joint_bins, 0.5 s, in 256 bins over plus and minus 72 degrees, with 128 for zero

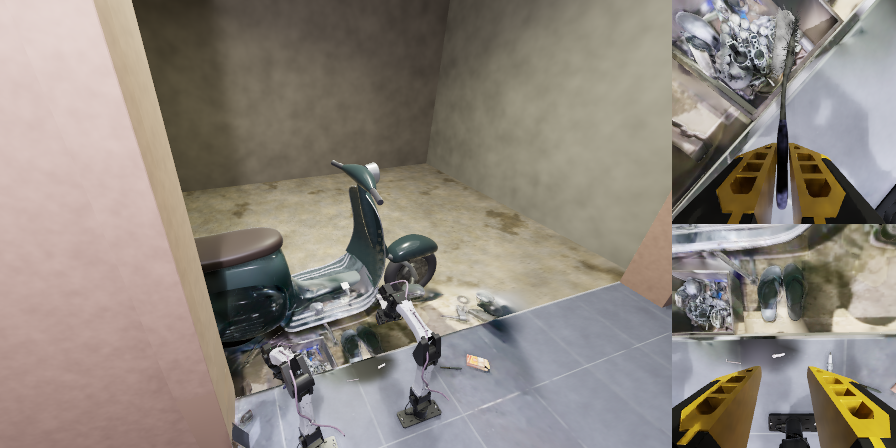R joints 6 92 106 -83 2 6, 336 -222 448, 36 0 -93, -1 -100 0, 46. L joints 17 102 70 -59 23 62, 317 280 246, 10 -36 -93, -72 -67 18, 10. Camera -652 376 1635, 83 -28 -49, -32 -95 0

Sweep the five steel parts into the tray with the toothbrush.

128 128 128 128 128 128 125 128 128 128 129 128 128 0
